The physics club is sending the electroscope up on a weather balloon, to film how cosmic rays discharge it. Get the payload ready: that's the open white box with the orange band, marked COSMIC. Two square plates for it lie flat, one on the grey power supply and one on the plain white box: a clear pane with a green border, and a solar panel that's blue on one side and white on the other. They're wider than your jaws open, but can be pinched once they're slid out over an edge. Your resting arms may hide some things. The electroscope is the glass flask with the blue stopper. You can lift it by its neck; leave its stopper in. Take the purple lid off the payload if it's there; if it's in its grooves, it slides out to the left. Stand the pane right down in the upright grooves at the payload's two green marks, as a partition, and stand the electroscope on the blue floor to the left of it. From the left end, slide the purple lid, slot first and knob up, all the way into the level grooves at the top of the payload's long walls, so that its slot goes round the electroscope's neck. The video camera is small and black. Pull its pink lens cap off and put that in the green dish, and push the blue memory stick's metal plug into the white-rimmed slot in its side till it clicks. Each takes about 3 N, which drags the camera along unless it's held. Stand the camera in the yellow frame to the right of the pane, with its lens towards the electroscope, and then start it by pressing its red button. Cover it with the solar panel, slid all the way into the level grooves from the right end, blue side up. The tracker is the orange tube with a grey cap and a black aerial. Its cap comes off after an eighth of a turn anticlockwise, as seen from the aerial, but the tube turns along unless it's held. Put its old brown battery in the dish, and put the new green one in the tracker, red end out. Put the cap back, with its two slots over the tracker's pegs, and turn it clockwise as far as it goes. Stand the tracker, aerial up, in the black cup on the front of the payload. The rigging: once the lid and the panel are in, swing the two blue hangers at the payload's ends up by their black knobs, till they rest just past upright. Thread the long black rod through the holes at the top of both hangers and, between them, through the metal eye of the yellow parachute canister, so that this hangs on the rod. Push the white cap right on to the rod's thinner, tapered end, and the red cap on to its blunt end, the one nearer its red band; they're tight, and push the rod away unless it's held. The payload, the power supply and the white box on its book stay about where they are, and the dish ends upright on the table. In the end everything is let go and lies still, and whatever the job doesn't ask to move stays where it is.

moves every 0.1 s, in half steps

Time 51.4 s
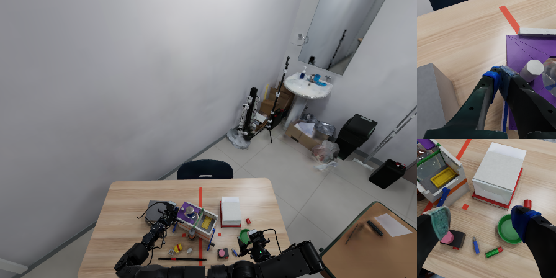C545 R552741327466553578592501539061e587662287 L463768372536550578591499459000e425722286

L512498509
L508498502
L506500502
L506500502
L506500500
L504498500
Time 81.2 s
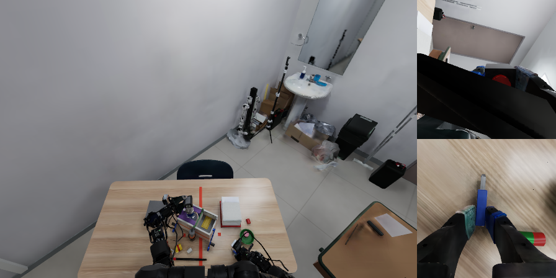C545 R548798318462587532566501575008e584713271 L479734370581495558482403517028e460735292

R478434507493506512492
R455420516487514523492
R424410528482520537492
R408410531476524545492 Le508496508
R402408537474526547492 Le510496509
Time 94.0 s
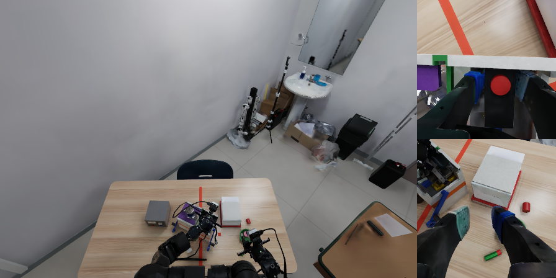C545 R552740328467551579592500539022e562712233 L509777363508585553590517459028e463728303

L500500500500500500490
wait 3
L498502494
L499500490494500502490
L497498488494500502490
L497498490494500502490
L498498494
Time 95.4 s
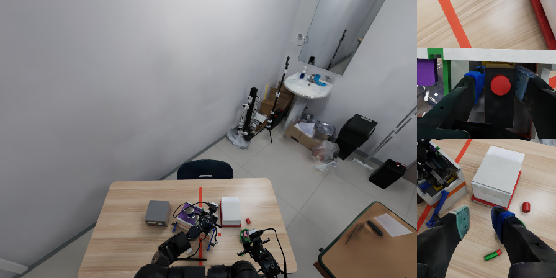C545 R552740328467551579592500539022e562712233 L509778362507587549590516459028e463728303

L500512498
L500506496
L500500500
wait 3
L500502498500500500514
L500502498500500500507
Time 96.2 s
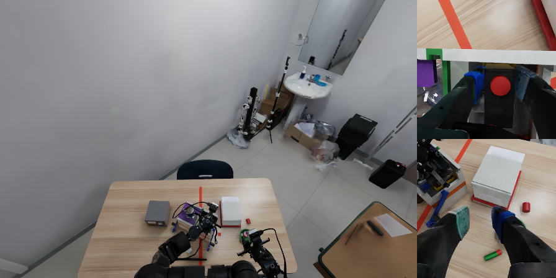C545 R552740328467551579592500539022e562712233 L509778362507587549590516459032e464728303

L500502498500500500506
hold
hold
hold
L500484500
L498468498
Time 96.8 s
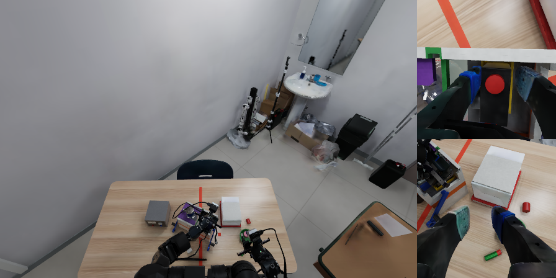C545 R552740328467551579592500539022e562712233 L510777361508587548590515459036e463728303

L500452498
L496446502
L496448502
L496452502
L496470504
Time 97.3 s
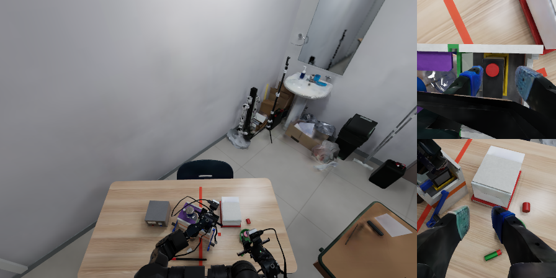C545 R552740328467551579592500539022e562712233 L510766360508587549590514458036e461726305

L496488504
L494498502
L496500502
hold
hold
L494506500490502495464
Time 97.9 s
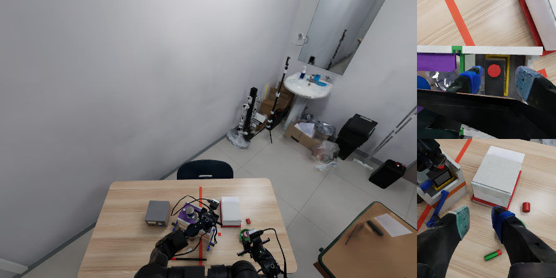C545 R552740328467551579592500539022e562712233 L510765360509587548589514457029e460726306

L492514496480506491464
L486516499477506487478
L484516501475506487500
L488508503484500493500
L494502506e491490510
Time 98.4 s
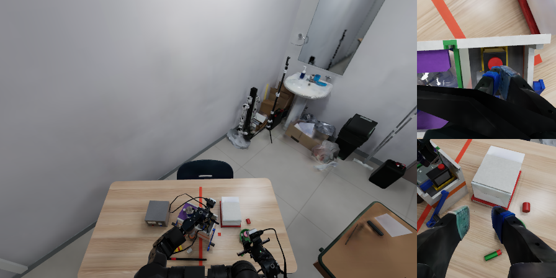C545 R552740328467551579592500539022e562712233 L508768359518593532588500452000e458725307

Le494492508
L498498504
L496500502
hold
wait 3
L498506500
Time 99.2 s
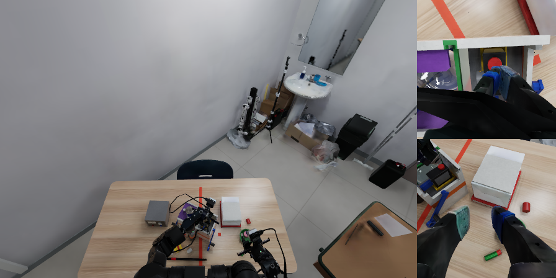C545 R552740328467551579592500539022e562712233 L508768359518593532588500452000e458724308

L496512502502502498500
L494512502
L494518498
L496518498
L498516496e494494506
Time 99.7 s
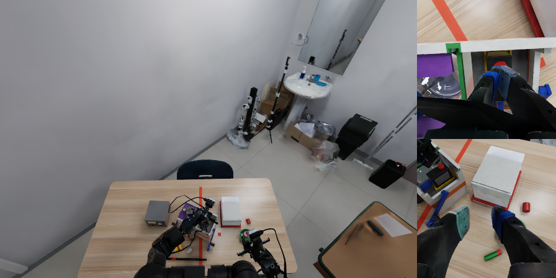C545 R552740328467551579592500539022e562712233 L507771360519592533588499452000e457725307

L500516496e494492508
L496514502
L496510506
L498514500
L500516498
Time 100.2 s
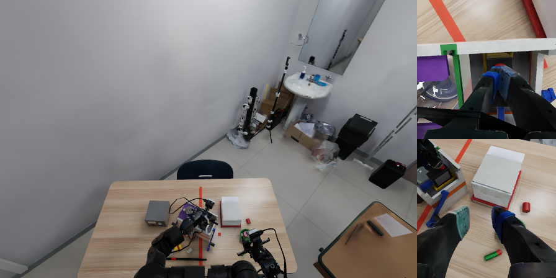C545 R552740328467551579592500539022e562712233 L507773361520592534588499452000e457724308

L498518496
L498516492
L500500500500500500500
hold
hold
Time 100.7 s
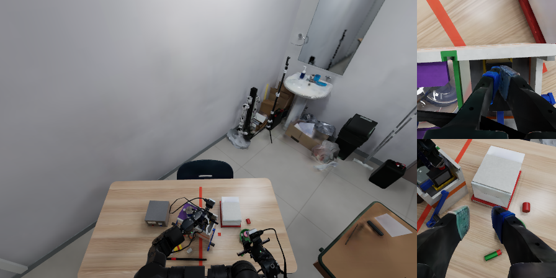C545 R552740328467551579592500539022e562712233 L508773361520591536588499452000e457724308

hold
hold
L498480496
L498458492496500502500
L498444494496500502500
L500436502500500502500
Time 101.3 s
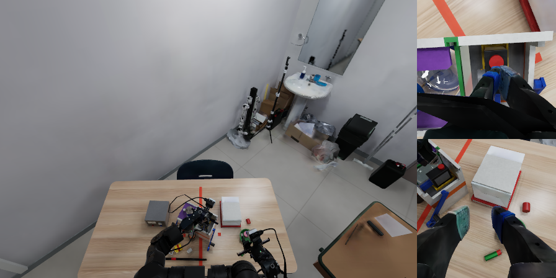C545 R552740328467551579592500539022e562712233 L507767358518593531588499452000e455723309

L500458506
L502480508e493486512
L500494504e494492508
L500494506
L502494506
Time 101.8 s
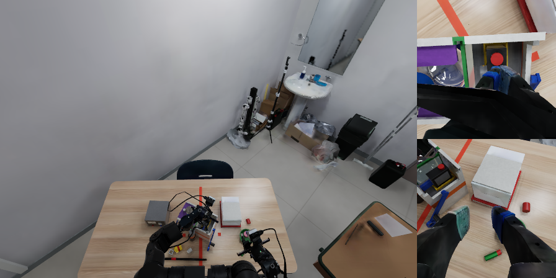C545 R552740328467551579592500539022e562712234 L506764359518593531588500452000e454720311

L502496504
L502498502
hold
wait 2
R491510518490504495500 L486494491504500498500
R484522535480508491500 L471488484508498496500
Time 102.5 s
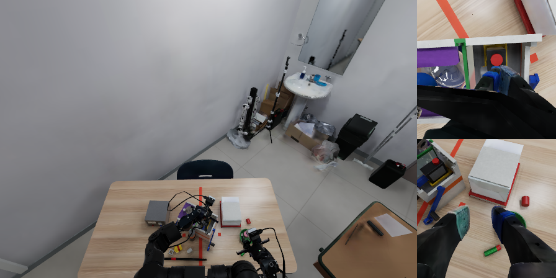C545 R553743328470556577593500536022e563713235 L507762359519592534587500452000e453720311

R462530568469512488500 L436486469512496493500
R453544590455520484500 L412484457516494493500
R444546605451520481500 L391480448520492493500
R446556613445524479500 L385478444520492491500
R444562623437528477500e441518749 L377478440520490491500
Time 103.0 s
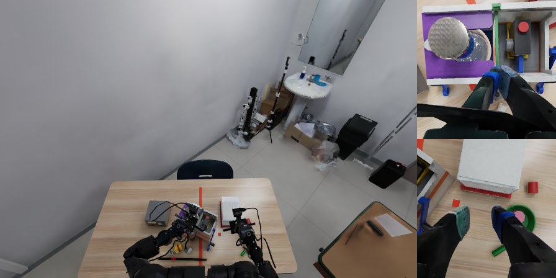C545 R543756348491585551598499519022e569727274 L487753349527581552589500454000e428719294

R433564633431530474500e405484751 L377480436520490493500
R441558631433530471500 L377482434518490495500
R448554623437528471500 L377484432516490495500
R465548590453522476500e374422648 L375486429516492497500e431324404
R475548561463516480500e396430607 L376488423514492501500
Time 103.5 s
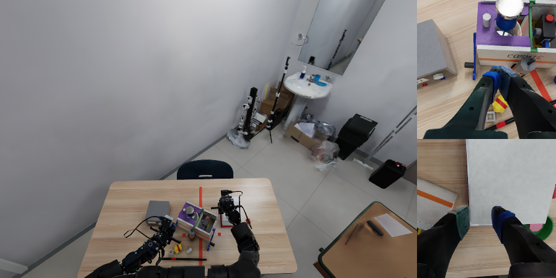C545 R533769369508598517600492504022e551722308 L462745337532563571592498461000e409696269

R484532535477508485500e430446568 L382488424514494499500
R497514516489504489500 L382484426514496501500
R504502504496502496500 L393488436510496505500
L412492457506494508500
R498498504 L459496480
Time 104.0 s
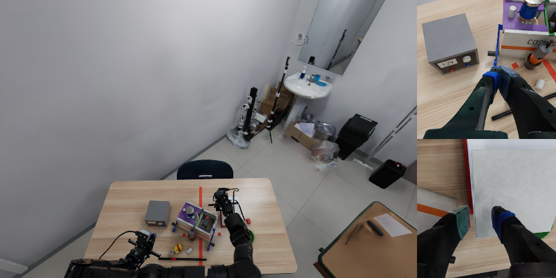C545 R532772371514599509599486502022e543717316 L443740325532552579593499463000e410665272

R496496504 L484504491
R498496504 L496502498
R498498502 L498504498
L498504498
L498504498
hold
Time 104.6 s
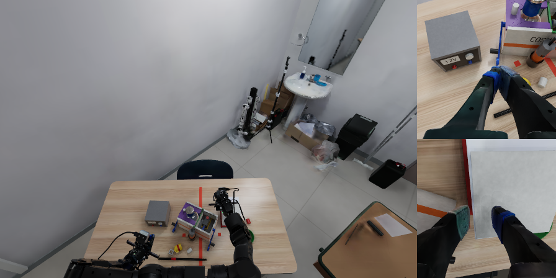C545 R532772372514599509599486502022e543716316 L441741324531553579593500464000e410664273

hold
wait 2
R496508500
R494516498500500504500
R496520496
R500520496
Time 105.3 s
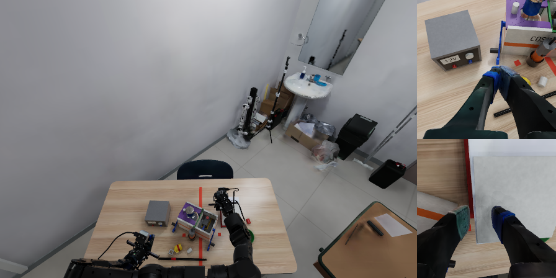C545 R532774373513599511599487503022e543716316 L441741324531553579593500464000e410664273

R510514495
R520508495
R526504497
R532504498
R530504498
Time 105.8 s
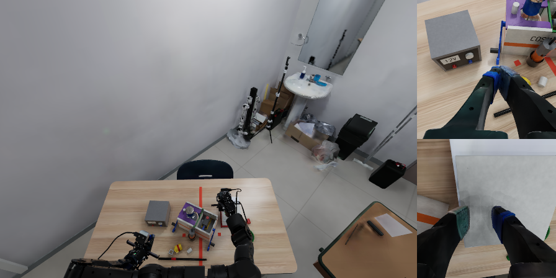C545 R537775372512599510599487504022e545717316 L441741324531553579593499464000e410664273

R530504498
R530502500e524494499
R528502497e524494499
R524502499
R512502499
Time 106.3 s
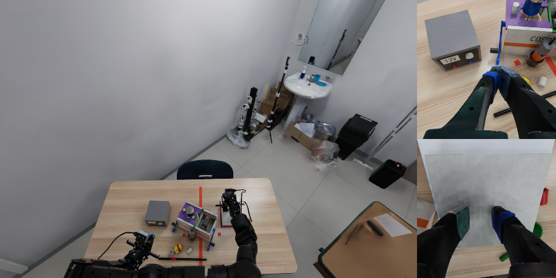C545 R542776372511599509599489503022e549716315 L441741324531553579593499464000e410664273

hold
hold
R500486498
R498470498
R484462501
R472462501
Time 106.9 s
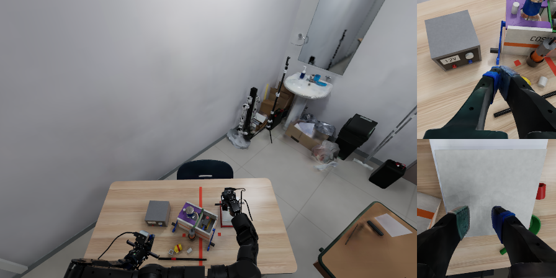C545 R540770371511599509599489502022e550716315 L441741324531553579593499464000e410664273

R456478502
R444496499
R456514496
R484522497
R502518498e502496502
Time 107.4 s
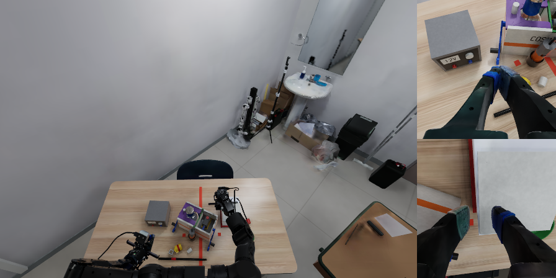C545 R531771371511599510599489503022e546716316 L441741324531553579593499464000e410664273

R504508496e506494502
R504500500
R506498502
hold
hold
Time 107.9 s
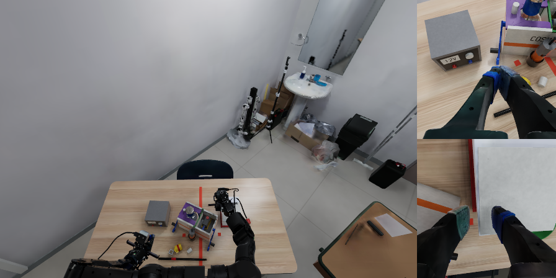C545 R531772371511599509599489503022e546715317 L441741324531553579593499464000e410664273

hold
R508514502
R512528503502502498500
R510532499
R500526496
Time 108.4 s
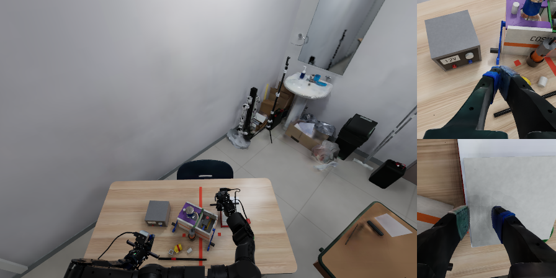C545 R534775373513598511599487501022e546715317 L441741324531553579593499464000e410664273

R506518492
R514510493
R520506495
R528506495
R528506495
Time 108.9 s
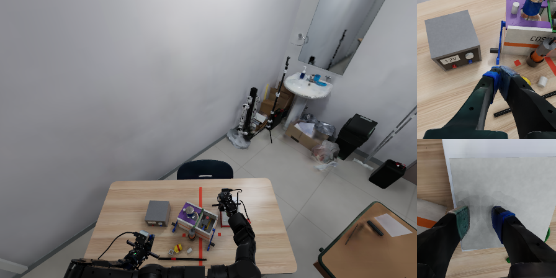C545 R538776373512599511599487502022e547715316 L441741324531553579593499464000e410664273

R526506493
R526506493
R524506493
R516506495
R506508494
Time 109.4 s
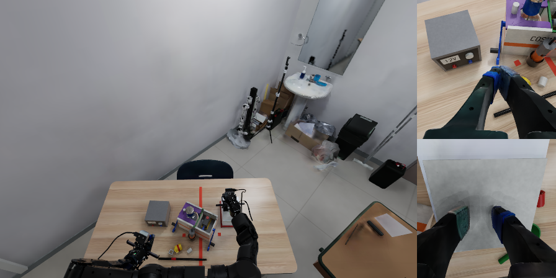C545 R543776373512599511599487502022e550715316 L441741324531553579593499464000e410664273

R500508494
R500508494
R500506494
R500506492
R500506494
R500506494
R500506494
R500504494
R500504496
R498488496
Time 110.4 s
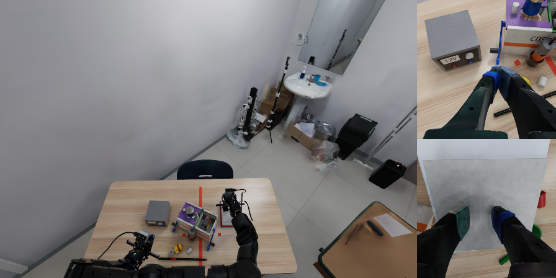C545 R543776373512599511599488502022e550715315 L441741324531553579593499464000e410664273

R496472496
R482460499
R466452508
R450468507
R442482507
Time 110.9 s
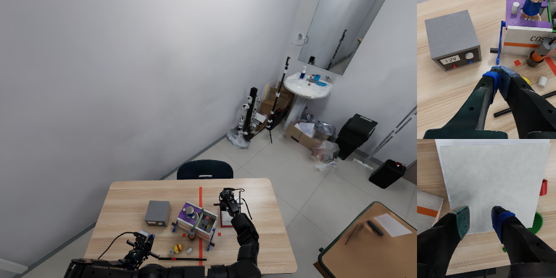C545 R538771370513599508599487501022e551715315 L441741324531553579593499464000e410664273

R454502504
R476512505
R494506506
R498498504e502492506
R498494506
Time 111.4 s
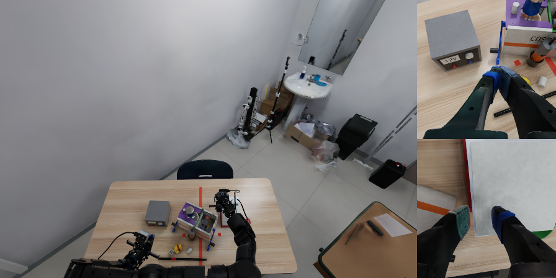C545 R532773369512599508599488502022e548716316 L441741324531553579593499464000e410664273

R500492508
R501488512
R499490510
R500492506
R500496504
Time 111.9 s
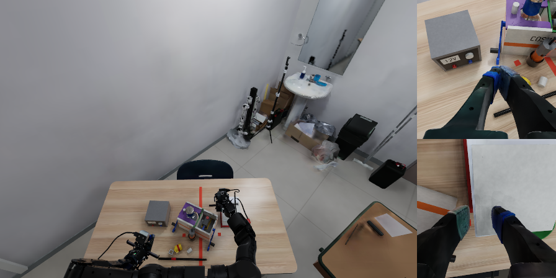C545 R533772370512599509599488502022e548715316 L441741324531553579593499464000e410664273

hold
hold
hold
hold
R498514502
R500528502
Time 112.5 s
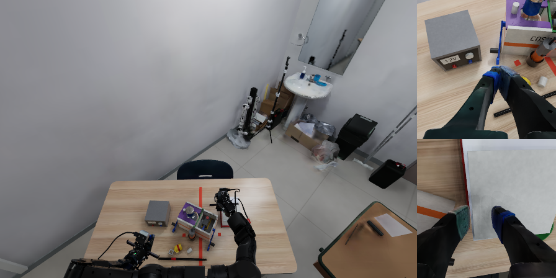C545 R533773372513599511599487502022e547715316 L441741324531553579593499464000e410664273

R498532498
R498526496496500502500
R508516496
R518506497
R524504497
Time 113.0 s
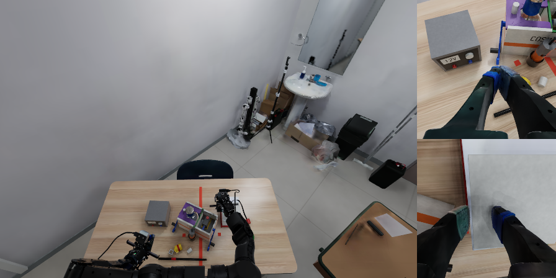C545 R534777372512599510599488503022e546715317 L441741324531553579593499464000e410664273

R532504498
R534506496
R534506494
R532508494
R530508494
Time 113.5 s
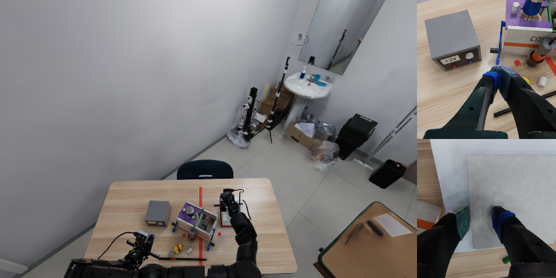C545 R540776373511599511599488503022e549715316 L441741324531553579593499464000e410664273

R520508493
R514508493
R506508492
R506508492
R506508492
R506508492
R506506492
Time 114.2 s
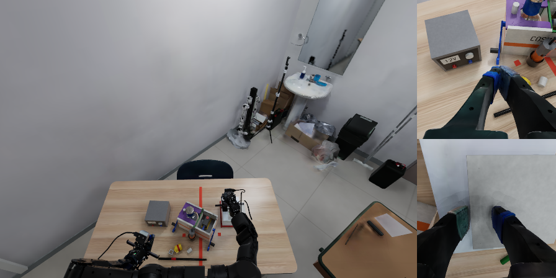C545 R541776373511599511599489503022e550715316 L441741324531553579593499464000e410664273

R506506492
R504506494
R504504494
R504504494
R500486494498500500510
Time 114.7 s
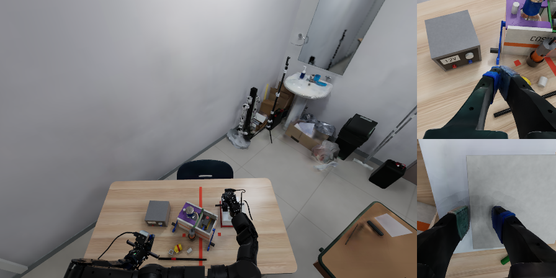C545 R542776372511599510599489502024e551715315 L441741324531553579593499464000e410664273

R498466494498500500510
R498454498508506508506
R496450504515510519500
R510458493520522533500
R517460489528528543500
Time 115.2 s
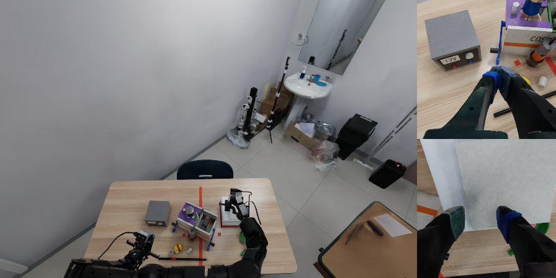C545 R545768369497599517599504489031e561717308 L441741324531553579593499464000e410664273

R525466485532532548500
R521470485532532548500
R523478483530532548500e541520412
R525482481530532548500e523524411
R529488479530532546500
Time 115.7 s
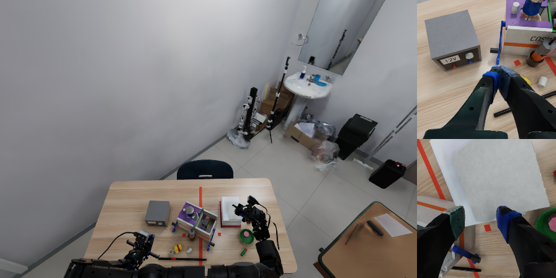C545 R553764364467583546581550468031e571723287 L441741324531553579593499464000e410664273

R525490481530532548500
R525492481530532548500
R523492481529534550500e443544439
R527494479527534549500e428546452
R529494479527536551500
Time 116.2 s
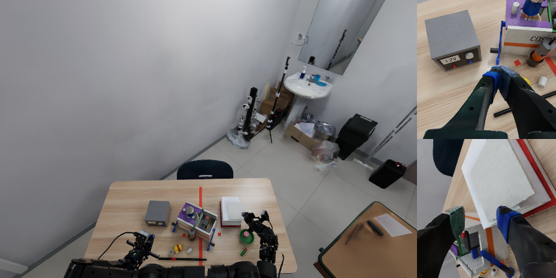C545 R560763358456550574542585467031e563732271 L441741324531553579593499464000e410664273

R529506483526532545500
R525518485522530541500
R514542491516522531500
R510556501513516521500
R504556504507508512500e484504547
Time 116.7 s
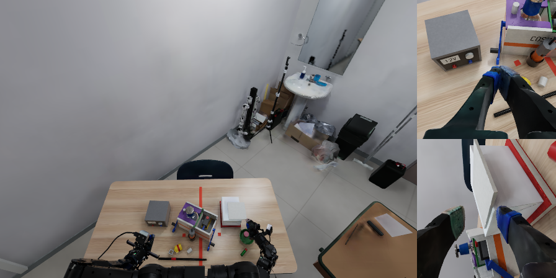C545 R565773354461529588513596475031e553736272 L441741324531553579593499464000e410664273

R500546506504504508500e490502548
R497518510504502506500
R497500510
R497492510
R497490512
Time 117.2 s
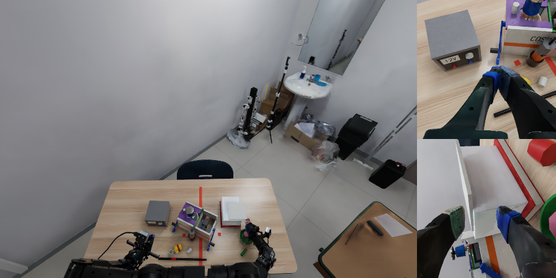C545 R565779354461527588509596474031e552736277 L441741324531553579593499464000e410664273

R497490510
R497490510
R500492508
R500494506
R500496504
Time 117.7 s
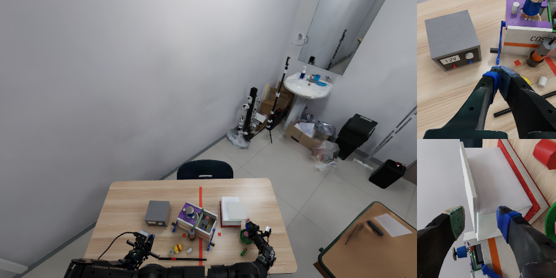C545 R565778355461526588509597476031e552736278 L441741324531553579593499464000e410664273

hold
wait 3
R493500512
R489500525500498500500
R482500535
R480504537500496500500e490494546
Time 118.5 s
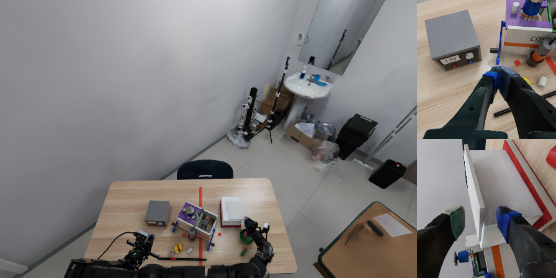C545 R563777360460526588511597477031e551736281 L441741324531553579593499464000e410664273

R484500533e486494543
R486490531502500504500
R491482514
R496474502
R498468498
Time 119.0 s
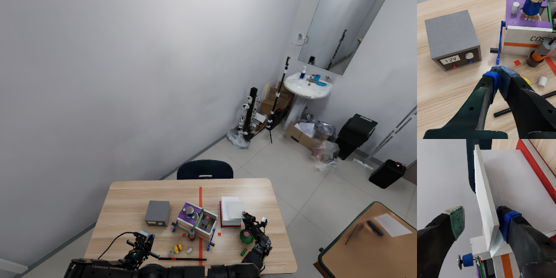C545 R560772365459525588511597477032e548736286 L441741324531553579593499464000e410664273

R502472496
R500484498e486502503
R500496498e490500507
hold
hold
